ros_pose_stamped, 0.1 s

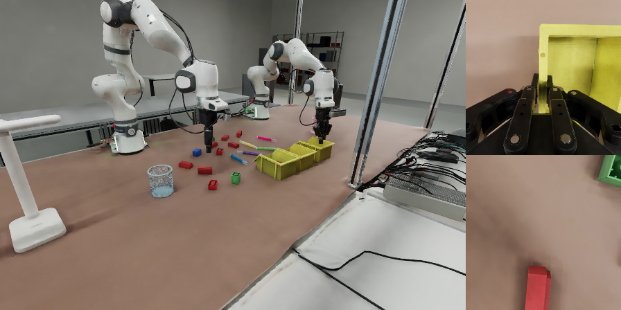R 506 -366 120, 2 -3 -100, 79 -61 3, 72. L 713 208 72, 14 -8 -99, -6 -100 7, 10. Camera 1295 -925 505, -69 61 -40, 66 75 0
right_pose: {position: {x: 0.5064, y: -0.3660, z: 0.1197}, orientation: {x: 0.898, y: 0.439, z: 0.000, w: 0.017}}
right_gripper: {position: 0.0717}
left_pose: {position: {x: 0.7132, y: 0.2082, z: 0.0723}, orientation: {x: 0.996, y: -0.029, z: 0.073, w: 0.036}}
left_gripper: {position: 0.0102}

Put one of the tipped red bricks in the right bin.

right_pose: {position: {x: 0.4816, y: -0.3972, z: 0.1190}, orientation: {x: 0.928, y: 0.374, z: -0.001, w: 0.000}}
right_gripper: {position: 0.0716}
left_pose: {position: {x: 0.7135, y: 0.2082, z: 0.0722}, orientation: {x: 0.996, y: -0.029, z: 0.073, w: 0.036}}
left_gripper: {position: 0.0004}
